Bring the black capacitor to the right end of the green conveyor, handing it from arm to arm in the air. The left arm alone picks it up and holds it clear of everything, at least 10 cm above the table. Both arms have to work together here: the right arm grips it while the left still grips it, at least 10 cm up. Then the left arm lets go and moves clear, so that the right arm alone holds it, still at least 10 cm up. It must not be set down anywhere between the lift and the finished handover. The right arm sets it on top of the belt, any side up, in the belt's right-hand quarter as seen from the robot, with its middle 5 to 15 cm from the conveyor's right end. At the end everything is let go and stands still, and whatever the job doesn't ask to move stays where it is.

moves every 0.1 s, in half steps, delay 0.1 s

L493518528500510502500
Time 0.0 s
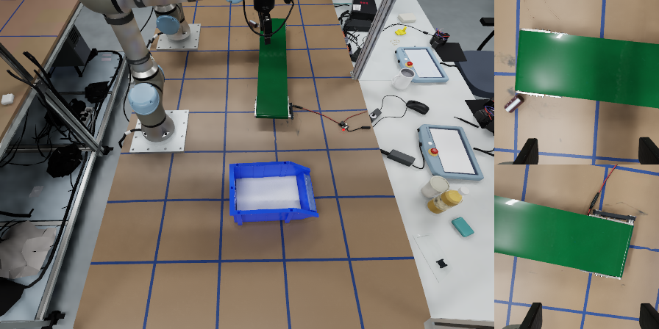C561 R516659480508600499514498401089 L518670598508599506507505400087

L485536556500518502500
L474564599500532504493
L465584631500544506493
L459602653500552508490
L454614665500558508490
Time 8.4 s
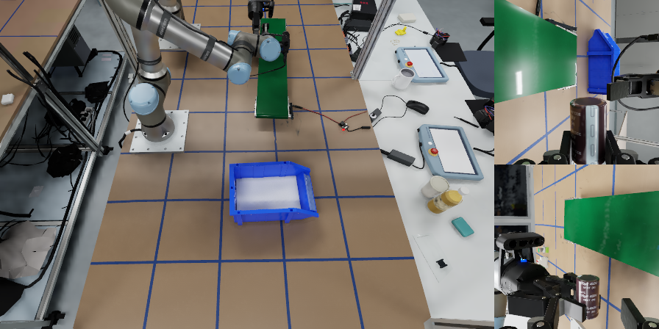C561 R517685522499547588500588453060 L509693532502538408501407462031

hold
R499514524
R499528550
R498540572
R498548586
R498544582
R498540572
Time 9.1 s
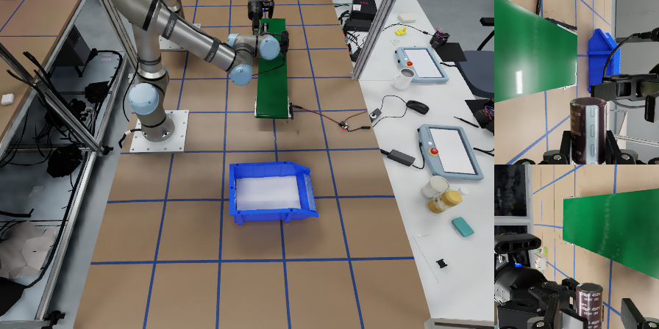C561 R517690530499547588500588453060 L509693532502538408501408462031

R499528552500500500460
R499518532500500500460
R498510518500500500460
R500504508
R500502502500500500460
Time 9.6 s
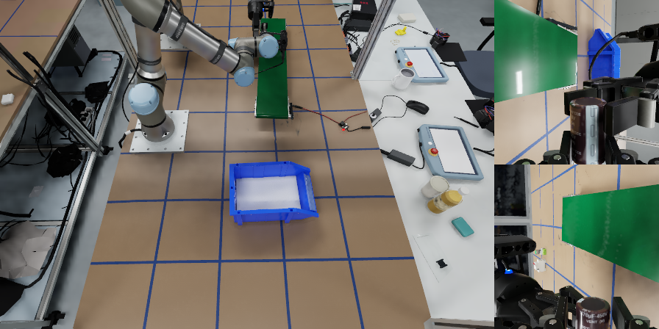C561 R517694536499547588500588453031 L509693532502538408501408462031

R500498502502500498470
R500498500502498500470
R498498500502498500470
hold
hold
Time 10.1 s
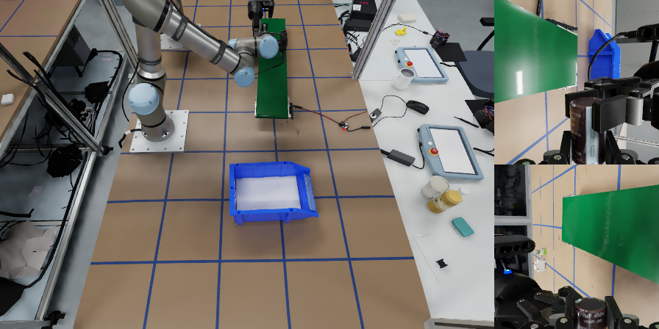C561 R517694536498547588501588453031 L509693532502538408501408462030

hold
hold
L500500500498500500529
L500500500498500500529
L500500500498500500529
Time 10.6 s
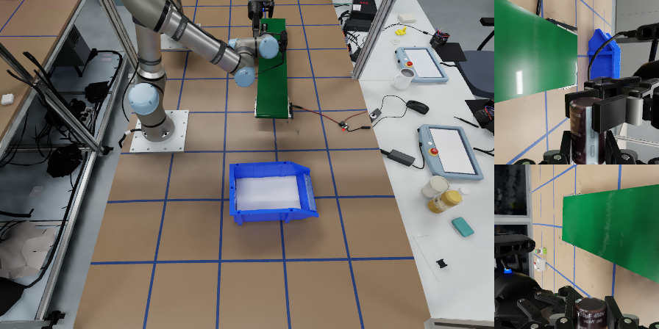C561 R517694536498547588501588453031 L509693532502538408501408462030

L502500500500500500529
L502500500500500500529
L500502500500500500514
L501490528
L499478556
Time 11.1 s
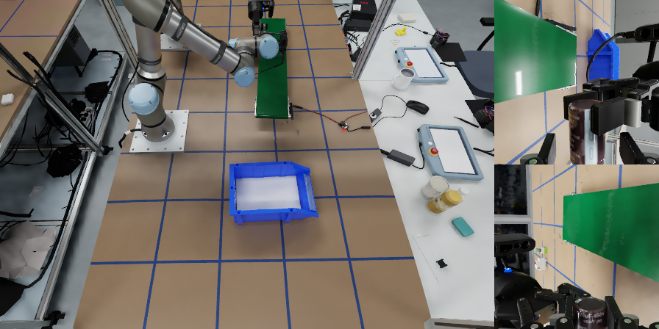C561 R516694537498547588500588453031 L509693533502538407500407462059

R509500468486502498490 L498462596
R517500438474502499490 L497448626
R530500393456502497490 L495442640
R537502357442500497490 L495438646
R542502331430500498490 L493444626
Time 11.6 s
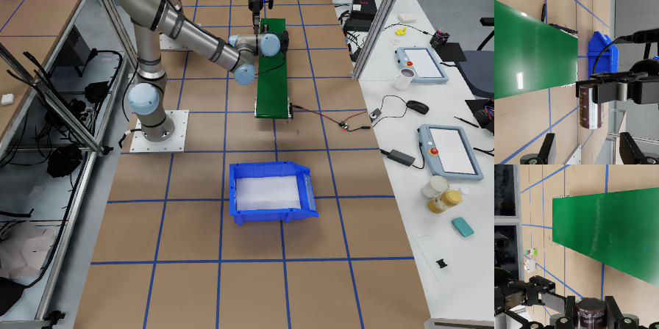C561 R519694528499557582501582443031 L509687549502538407501407462059

R546502315424500500490 L494452608
R546504307422500500490 L494464572
R548504303420500500490 L497476546
R546522307420500500490 L497486524
R546538311420500498490 L498492512
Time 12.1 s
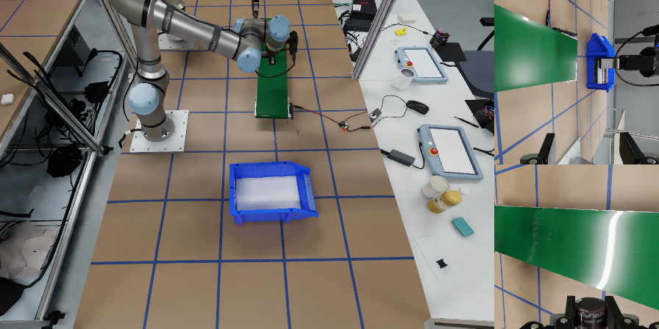C561 R526696500499585553501553415031 L509682562502538407501407462059

R540566331424500498490 L498496506
R537592351426500498490
R529608383432500500490
R524620411436500499490
R517620442448500499490
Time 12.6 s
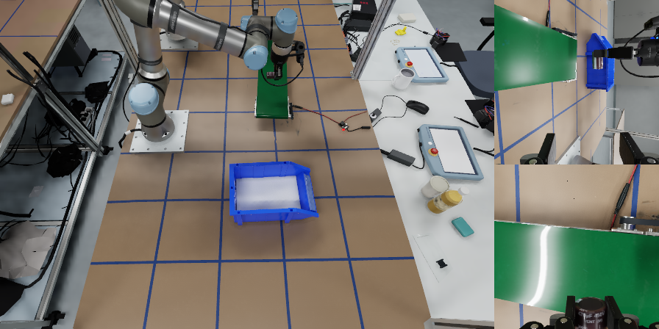C561 R531708478499598517501517402031 L508681563502538407500407462059

R511618462460500499490
R506606478474500499490
R504596488484500498490
R500580494492502500490
R500568498
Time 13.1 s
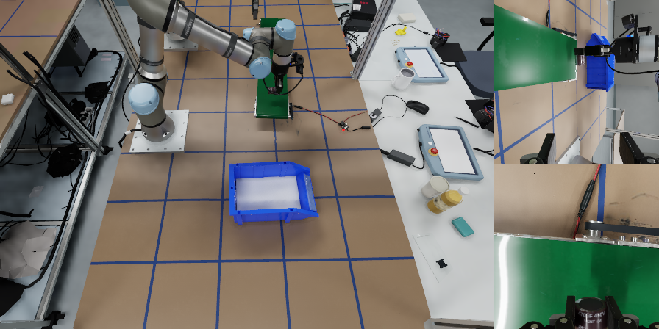C561 R532724473500600501502501400031 L508681563502538407500407462059

R500548500
R500532500
R500520500
R500510500
R500506500
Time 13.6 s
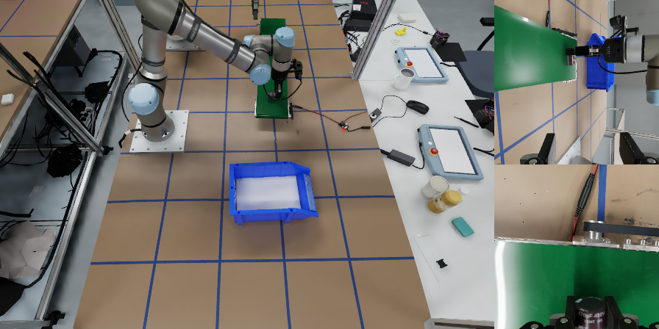C561 R532730473499600500501500400031 L508681563502538407500407462059

hold
hold
hold
hold
R498498500500498500535
R498498500500498500535
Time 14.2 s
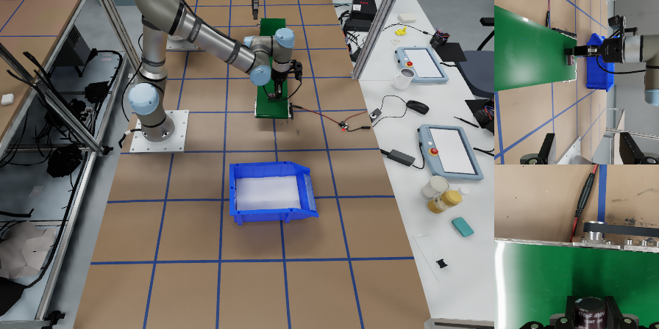C561 R533730473500600500501500400031 L508681562502538407500407462059

R498498500500498500535
R498498500500500500535
R500496500500500500525
R500496500500500500511
R500468500
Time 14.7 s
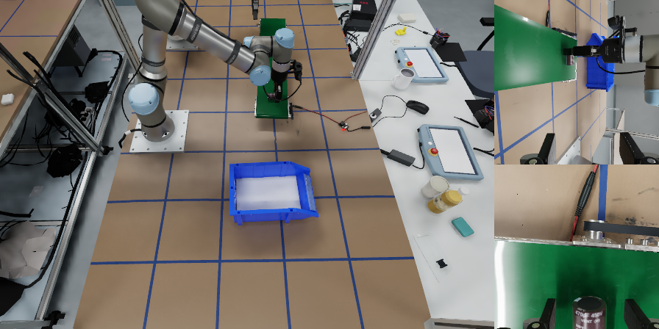C561 R532730473499600500501500400066 L508681562502538407500407462059

R502442500
R504402502
R504374502
R502358500
R502350500
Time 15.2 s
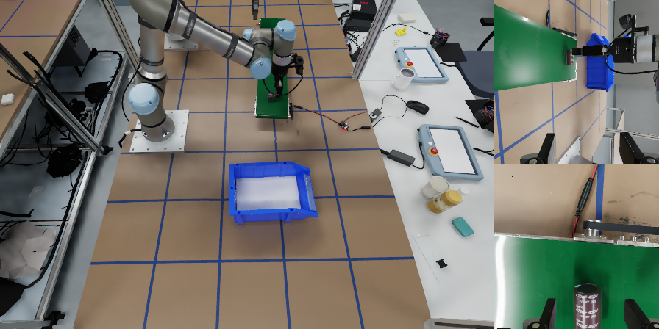C561 R532719473499600500501500400066 L508681562502538407500407462059

R500368500
R500388500
R500422500
R502450500
R502472500
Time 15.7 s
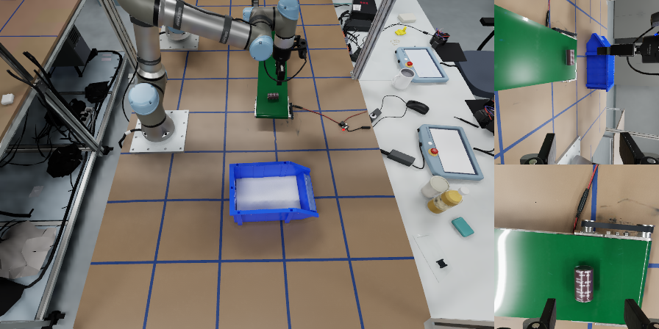C561 R532702473499600500501500400066 L508681562502538407500407462059

R502486500
R502492500
R502496500
hold
hold
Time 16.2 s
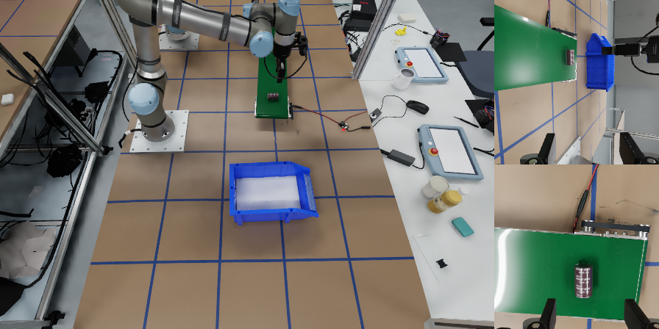C561 R532700473499600500501500400066 L508681562502538407500407462059

hold
hold
hold
hold
hold
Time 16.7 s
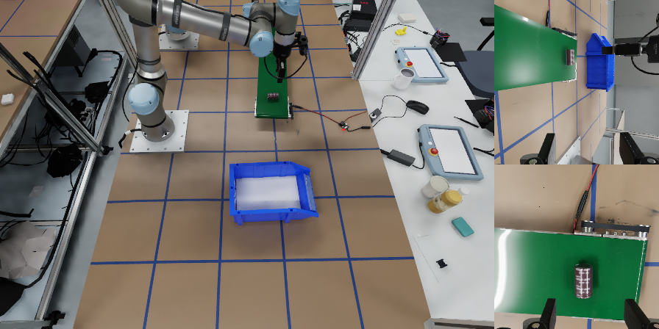C561 R532700473499600500501500400066 L508681562502538407500407462059

hold
hold
hold
hold
hold
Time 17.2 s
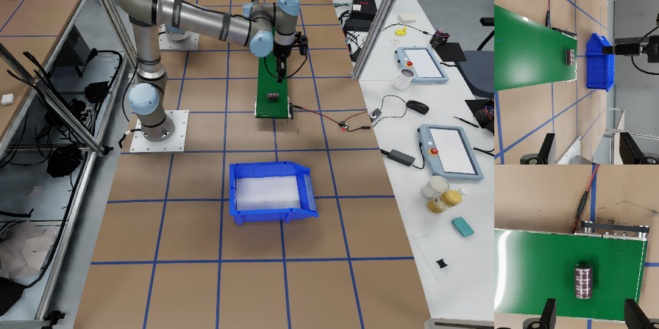C561 R533700473500600500501500400066 L508681562502538407500407462059

hold
hold
hold
hold
hold
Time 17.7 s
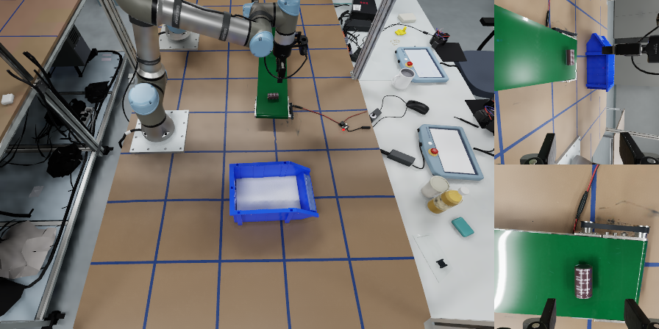C561 R533700473500600500501500400066 L508681562502538407500407462059

done
